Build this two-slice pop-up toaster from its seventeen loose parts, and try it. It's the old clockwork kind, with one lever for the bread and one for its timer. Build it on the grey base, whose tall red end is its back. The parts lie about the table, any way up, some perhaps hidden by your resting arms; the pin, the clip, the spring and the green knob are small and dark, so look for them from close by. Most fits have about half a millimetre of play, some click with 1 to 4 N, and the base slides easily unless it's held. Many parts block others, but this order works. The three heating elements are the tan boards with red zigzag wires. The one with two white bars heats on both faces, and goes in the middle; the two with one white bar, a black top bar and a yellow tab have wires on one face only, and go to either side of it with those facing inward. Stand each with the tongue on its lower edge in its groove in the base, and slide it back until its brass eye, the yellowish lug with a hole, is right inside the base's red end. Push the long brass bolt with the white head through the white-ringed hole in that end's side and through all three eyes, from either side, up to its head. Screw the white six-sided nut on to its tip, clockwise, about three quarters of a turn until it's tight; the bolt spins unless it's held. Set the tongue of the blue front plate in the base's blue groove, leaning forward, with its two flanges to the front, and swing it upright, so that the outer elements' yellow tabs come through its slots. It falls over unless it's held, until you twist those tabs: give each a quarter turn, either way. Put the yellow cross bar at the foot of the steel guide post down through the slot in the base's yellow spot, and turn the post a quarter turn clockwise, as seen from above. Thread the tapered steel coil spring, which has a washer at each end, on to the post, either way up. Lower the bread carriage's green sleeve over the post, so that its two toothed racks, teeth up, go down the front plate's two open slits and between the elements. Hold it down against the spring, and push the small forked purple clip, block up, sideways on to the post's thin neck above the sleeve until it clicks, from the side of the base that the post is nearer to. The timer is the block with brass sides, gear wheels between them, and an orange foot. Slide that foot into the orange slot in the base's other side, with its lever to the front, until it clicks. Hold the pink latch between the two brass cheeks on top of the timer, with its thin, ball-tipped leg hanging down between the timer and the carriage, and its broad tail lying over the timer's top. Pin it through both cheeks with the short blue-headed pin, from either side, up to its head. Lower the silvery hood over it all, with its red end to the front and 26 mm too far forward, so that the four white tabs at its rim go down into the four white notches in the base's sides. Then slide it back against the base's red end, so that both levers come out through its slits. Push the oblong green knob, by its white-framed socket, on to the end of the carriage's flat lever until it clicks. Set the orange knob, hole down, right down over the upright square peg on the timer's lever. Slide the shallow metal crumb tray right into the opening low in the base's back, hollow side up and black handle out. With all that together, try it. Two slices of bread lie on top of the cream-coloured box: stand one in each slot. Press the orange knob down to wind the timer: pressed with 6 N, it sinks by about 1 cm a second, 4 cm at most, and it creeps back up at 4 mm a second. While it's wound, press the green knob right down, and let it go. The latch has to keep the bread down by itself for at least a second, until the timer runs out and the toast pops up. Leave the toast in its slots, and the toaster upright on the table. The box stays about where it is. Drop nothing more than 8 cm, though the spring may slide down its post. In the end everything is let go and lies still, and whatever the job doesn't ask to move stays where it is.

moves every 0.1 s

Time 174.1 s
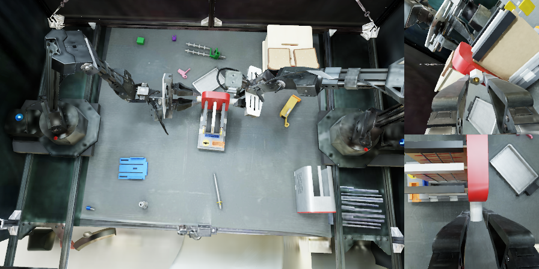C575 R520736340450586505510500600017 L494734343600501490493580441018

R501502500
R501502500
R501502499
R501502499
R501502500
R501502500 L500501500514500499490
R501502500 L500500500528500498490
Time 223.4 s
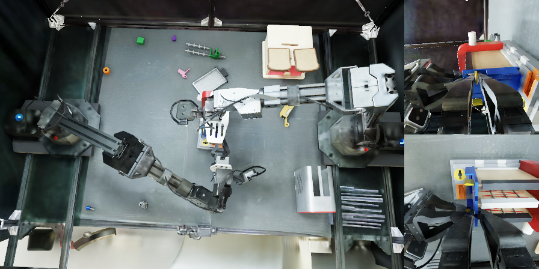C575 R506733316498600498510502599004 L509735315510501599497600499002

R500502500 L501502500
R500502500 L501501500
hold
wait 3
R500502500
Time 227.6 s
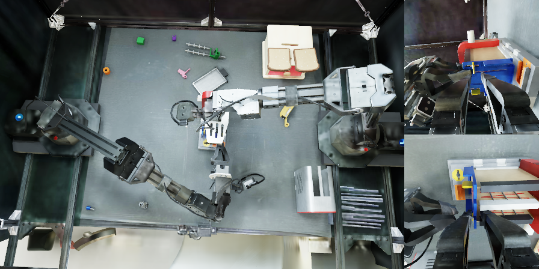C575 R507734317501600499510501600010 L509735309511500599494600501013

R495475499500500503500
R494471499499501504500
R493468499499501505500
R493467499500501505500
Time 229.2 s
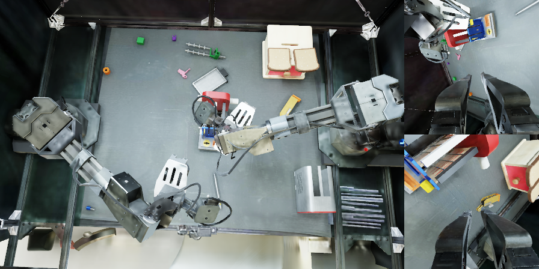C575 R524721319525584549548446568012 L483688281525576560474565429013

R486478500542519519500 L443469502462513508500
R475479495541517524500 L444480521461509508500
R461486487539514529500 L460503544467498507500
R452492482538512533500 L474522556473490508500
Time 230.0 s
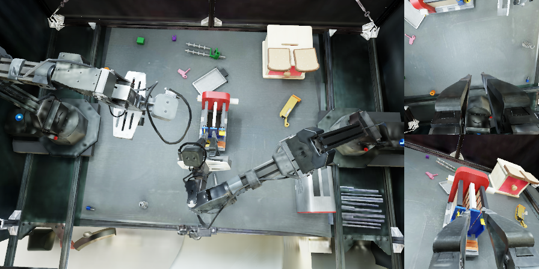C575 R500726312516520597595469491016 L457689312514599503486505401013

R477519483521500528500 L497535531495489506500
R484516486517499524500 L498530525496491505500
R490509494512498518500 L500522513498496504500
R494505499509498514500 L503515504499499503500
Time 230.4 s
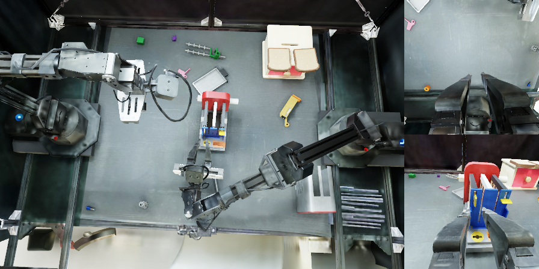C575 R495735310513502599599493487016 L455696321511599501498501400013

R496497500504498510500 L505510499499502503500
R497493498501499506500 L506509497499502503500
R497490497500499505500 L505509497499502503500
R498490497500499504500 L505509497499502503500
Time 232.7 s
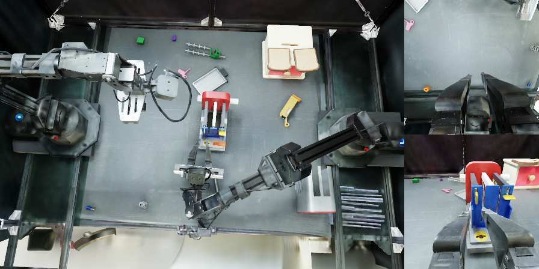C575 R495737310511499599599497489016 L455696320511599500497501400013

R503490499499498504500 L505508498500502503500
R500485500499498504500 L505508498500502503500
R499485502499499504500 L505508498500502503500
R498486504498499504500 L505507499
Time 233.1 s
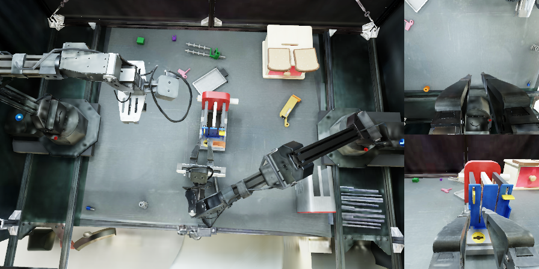C575 R496738311510498600599496490016 L455696320511599500497501400013

R498485505498499505500 L505507499
R498485504498500505500 L505507499
R498485503499501504500 L505507499
R498486502499501504500 L505507499
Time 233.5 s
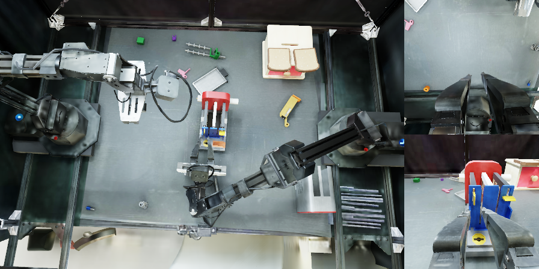C575 R496737312509499600600497491016 L455697320510599500497501400013

R498486501499501504500 L505507499
R498486501499501504500 L504505498
R498487501498500504500 L503502499
R498487501498500504500 L502500499
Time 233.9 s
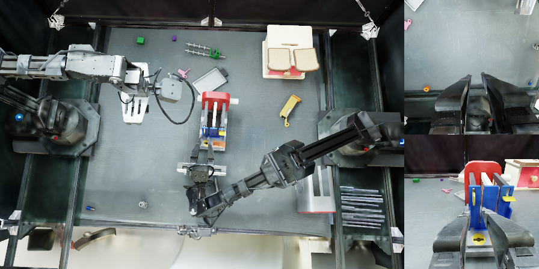C575 R496738312509499600600497491016 L455698320508600500496501400013

R498486501499500504500 L502500498
R498486501499500504500 L502499499
R498486501499501504500 L502499499
R497485501498501504500 L502499499
R497485501498501504500 L502499498
R497486501498500504500 L503499499
R497486501498500505500 L502500499
R497485501498501504500 L501499499
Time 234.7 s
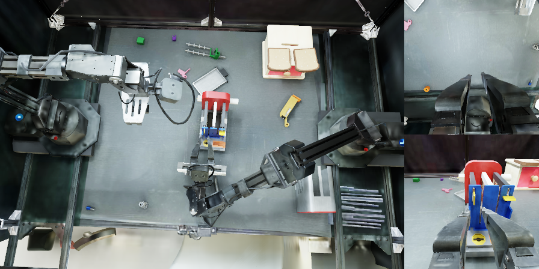C575 R496738312509499600600497491016 L455698320508600500496501400013

R498486501499501504500
R497484501499501504500 L501499499
R497482500498500504500
R496481500498500504500
R496480501498500504500 L502499499
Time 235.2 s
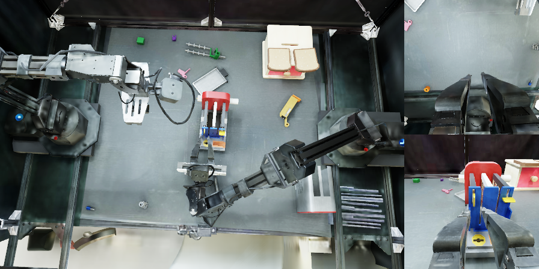C575 R496737312509499600600497491016 L456698320508600500496501400013

R497481500499500504500
R496480501499501504500
R497480501499501504500
R496480502498501504500
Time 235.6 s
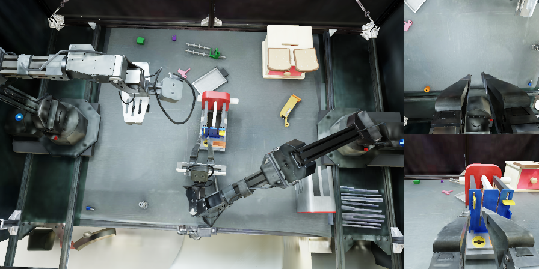C575 R496736312509498600600497491016 L456698320508600500496501400013

R496480501498500504500
R496479501498500505500
R496480501498501505500
R497482501498500504500
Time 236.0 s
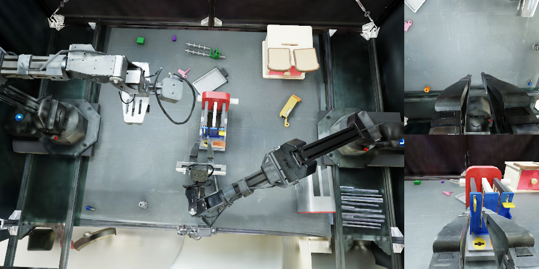C575 R496734312509499600600497491016 L456698320508600500496501400013

R497483502499501504500
R497483501499500504500
R498484501499501504500
R498485501498501504500
R498485501498501504500
R497485501498500504500
R497485501498500504500
R498486501498501504500
R498485501499501504500
R498485501499501504500
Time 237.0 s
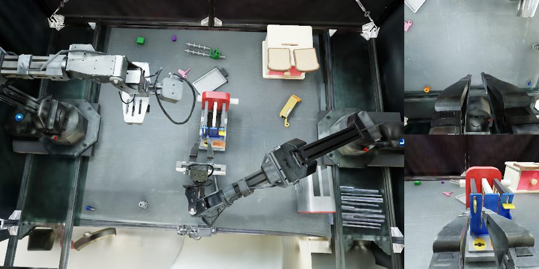C575 R496734312509499600600497491016 L456698320508600500496501400013

R497485501498500504500
R497485501498500504500
R497486501498500504500
R498485501498501504500
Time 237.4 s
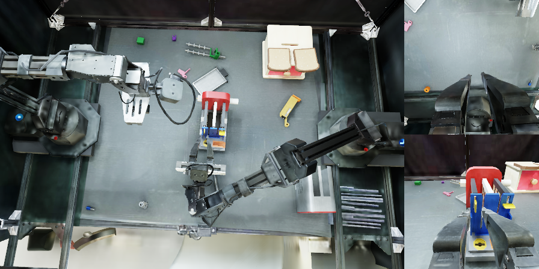C575 R496734312509499600600497491016 L456698320508600500496501400013

R498486501498501504500
R498485503498501504500
R498485505499501504500
R498485507499501503500
R498485508499500503500
R498484509499500504500
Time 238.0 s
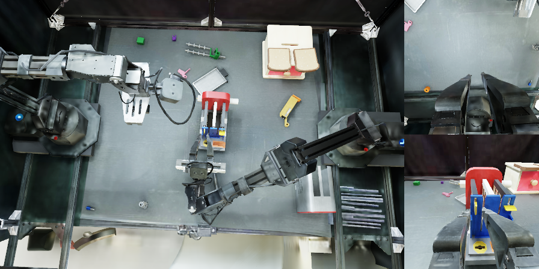C575 R496734314509499600600496491016 L456698320508600500496501400013

R498485509498500504500
R498485507498500504500
R498485506499500504500
R499486504499501504500
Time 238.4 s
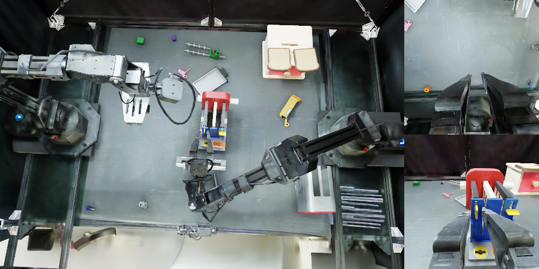C575 R496734316509499600600496491016 L456698320508600500496501400013

R498486503499501505500
R498486502499501505500
R498485501499500505500
R498486501499500505500
R498486501499500504500
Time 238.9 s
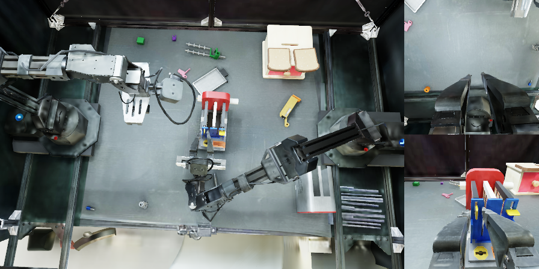C575 R496734316509499600600496491016 L456698320508600500496501400013

R498486501499500504500
R498486501499500504500
R498486501499500504500
R498486501499500504500
R498485501498501504500
R499488501499501504500
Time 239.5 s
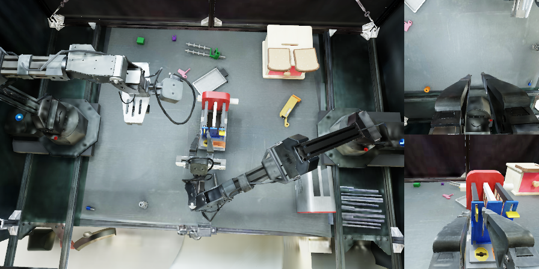C575 R496733316509499600600497491016 L456698320508600500496501400013

R499490501499501503500
R499491501499500503500
R498491501499500503500
R499491501499501503500
R499492501
R499491501
R498491501499500503500
R498491501
R498492501
R499491501
R499493502
R500496502
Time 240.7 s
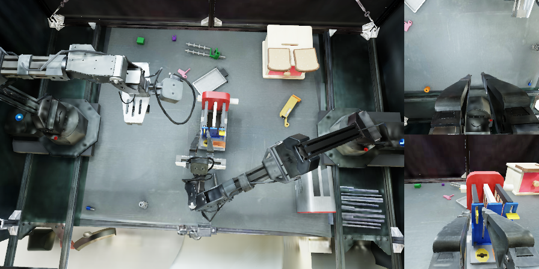C575 R496732316509500600600499491016 L456698320508600500496501400013

R500499501
R500500501
hold
hold
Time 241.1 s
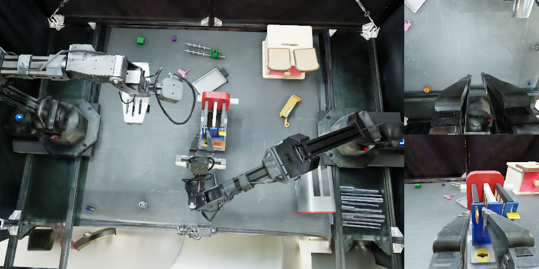C575 R496732317509500600600500491016 L456698320508600500496501400013

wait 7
R500501499
R501502500
R501504499
R501505499
R501506499
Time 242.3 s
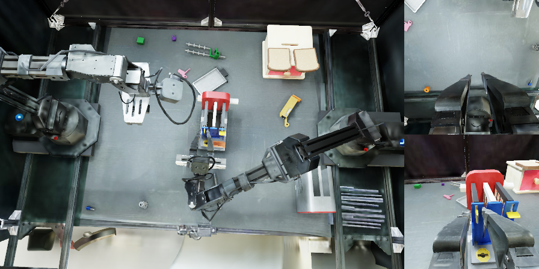C575 R496732317509500600600501491016 L456698320508600500496501400013

R501507499
R501507499
R501506499
R501506499
R501506499
R501506499
R501506498
R501505499
R501505499
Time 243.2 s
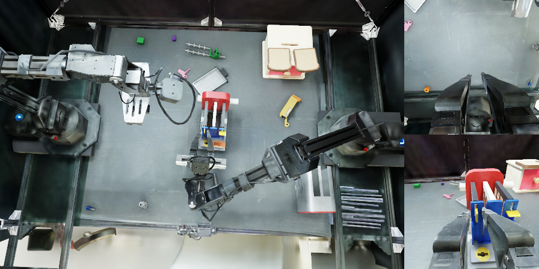C575 R496733317509501600600501491016 L456698320508600500496501400013

R500503500
R500503499
R500503499
R500503499
R500503499
hold
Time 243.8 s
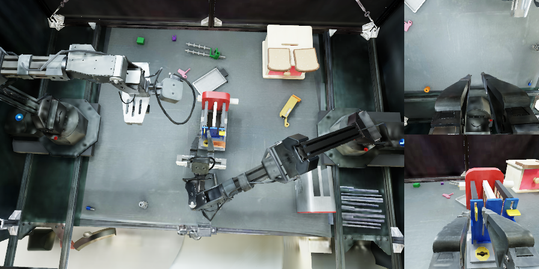C575 R496734317509500600600500491016 L456698320508600500496501400013

hold
R500500500500500500484
R500500500500500500484
R500500500500500500495
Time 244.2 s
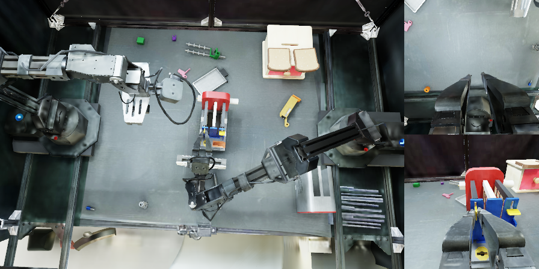C575 R496734317509500600600500491002 L456698320508600500496501400013

hold
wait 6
R499498499499500486498
R498496499498500473498
R498496499497500465498
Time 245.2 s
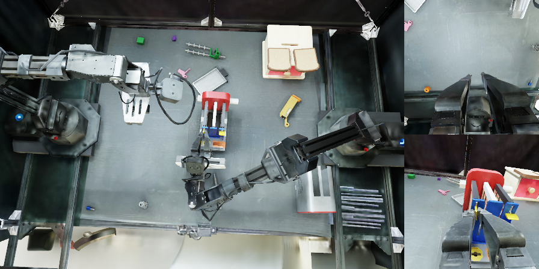C575 R496734317509500600598484491003 L456698320508600500496501400013

R498497499497500464498
R498497499497500464498
R498497499497500463498
R499497500497500463498
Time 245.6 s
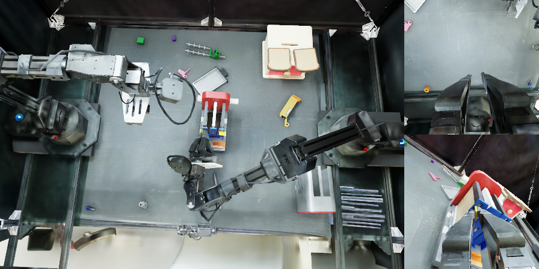C575 R496734317509500600575435493002 L456698320508600500496501400013

R498497500497500464498
R499497500497500464498
R499497499497500464498
R498497499497500464498
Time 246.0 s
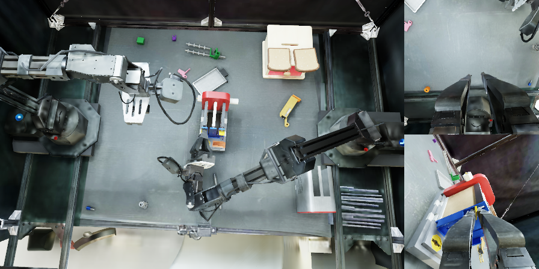C575 R496734317510500600536407497002 L456698320508600500496501400013

R498496500497500465498
R498496499497500465498
R498496500497499465498
R498497499498499478498
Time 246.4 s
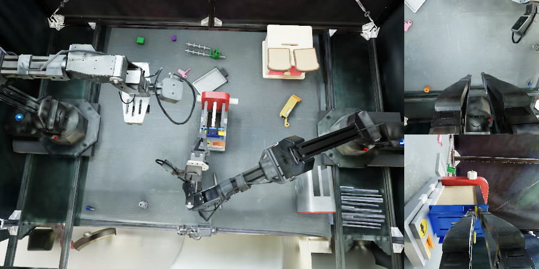C575 R495734317509500600495400501002 L456698320508600500496501400013

R499497500499500491498
R501499500500501497498
R502501500
R502501500
R502500500
R502500500
R502500500
R502500500
R502500500
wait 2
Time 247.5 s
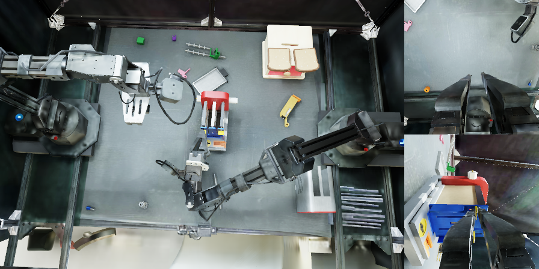C575 R495734317509500600488401501002 L456698320508600500496501400013

hold
R501500501500500498514
R500501501499500498514
R498499493499499501510
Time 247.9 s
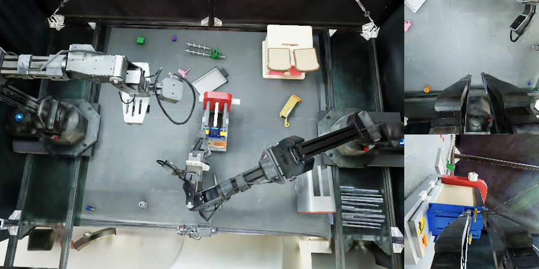C575 R496734317510500599484401501014 L456698320508600500496501400013

R497498487499499503500
R497498483499498503500
R496498486500498504500
R496497487500498504500
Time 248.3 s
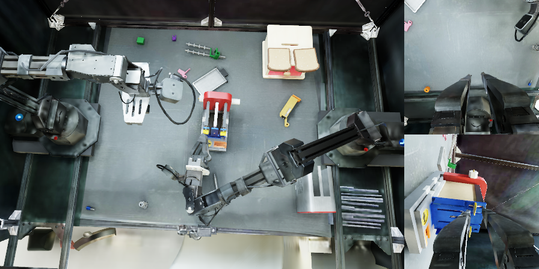C575 R496734313510501599484401502015 L456698320508600500496501400013

R496497489500498504500
R495497489500498504500
R495497489501498504500
R496497492501498504500
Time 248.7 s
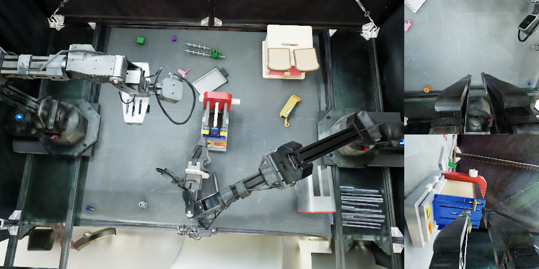C575 R496734310510501599484401502015 L456698320508600500496501400013

R496496495501498504500
R497498500500499503500
R497499502
R497500503
R497500503
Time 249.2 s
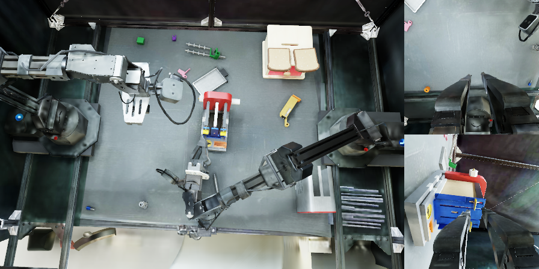C575 R496734310510501599484401502015 L456698320508600500496501400013

R497499503
R497498502501499503500
R497498502501499503500
R497498502501499503500
R497498502501499503500
R497498502500499503500
R497498502500499503500
R498498502501500503500
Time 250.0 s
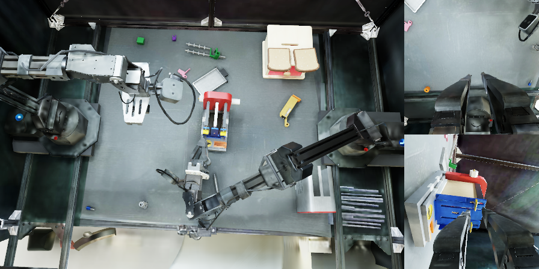C575 R495735310510501600484401502015 L456698320508600500496501400013

R498498502501500503500
R498498502501500503500
R497498502500500503500
R497499502500500503500
R497499502500499503500
R497498502500500503500
R498498502500500503500
R498498502500500503500
R497486495498500503500
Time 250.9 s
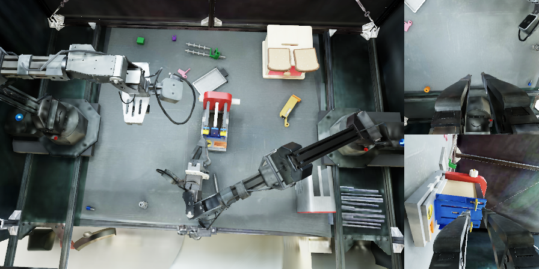C575 R495735310510500600483401502015 L456698320508600500496501400013

R497474488496500502500
R503456497485501500500
R509441509475502498500
R525440525467503499500
